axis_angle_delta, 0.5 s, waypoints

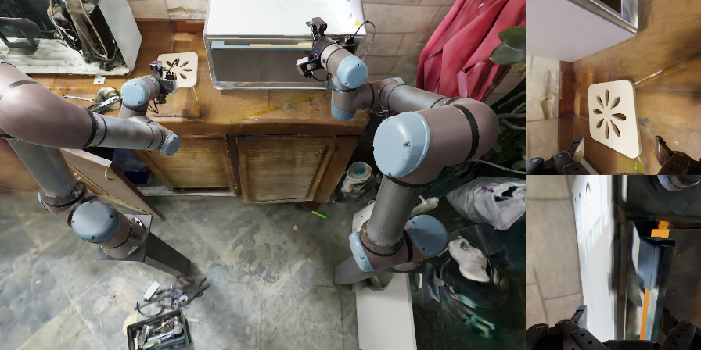R 645 -130 299, 84 37 -40, -42 -1 -91, 88. L 586 400 119, 72 3 -69, -69 -2 -72, 88. Camera -221 -18 1122, 39 2 -92, 4 -100 0

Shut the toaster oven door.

right position: 0.0 0.0 0.0; rotation: -0.15 0.99 0.01 0.7; gripper: 8.7
left position: 0.0 -0.1 0.3; rotation: -0.21 -0.97 -0.15 1.0
